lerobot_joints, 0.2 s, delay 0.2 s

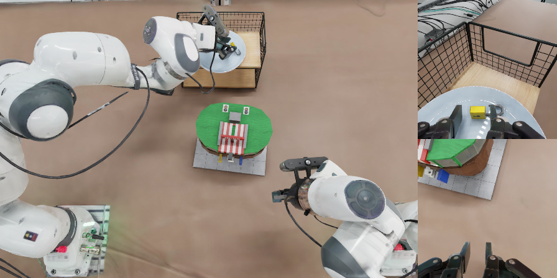R joints 34 -52 57 -166 48 135 42, 81 -169 197, 17 15 -97, 12 -98 -13, 22. L joints -19 39 -30 -98 -50 178 75, 608 -27 191, 36 -66 -66, -88 -48 0, 36. Camera -41 28 1065, 32 2 -95, -1 -100 -3
{"right_j1.pos": 33.7, "right_j2.pos": -51.9, "right_j3.pos": 56.7, "right_j4.pos": -165.8, "right_j5.pos": 48.0, "right_j6.pos": 134.9, "right_j7.pos": 42.1, "right_grip.pos": 26, "left_j1.pos": -19.1, "left_j2.pos": 38.6, "left_j3.pos": -29.8, "left_j4.pos": -97.5, "left_j5.pos": -49.6, "left_j6.pos": 178.0, "left_j7.pos": 75.3, "left_grip.pos": 43}

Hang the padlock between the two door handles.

{"right_j1.pos": 34.1, "right_j2.pos": -52.7, "right_j3.pos": 57.0, "right_j4.pos": -166.3, "right_j5.pos": 48.6, "right_j6.pos": 134.8, "right_j7.pos": 42.0, "right_grip.pos": 27, "left_j1.pos": -18.8, "left_j2.pos": 38.3, "left_j3.pos": -30.0, "left_j4.pos": -98.0, "left_j5.pos": -49.7, "left_j6.pos": 177.9, "left_j7.pos": 75.5, "left_grip.pos": 43}
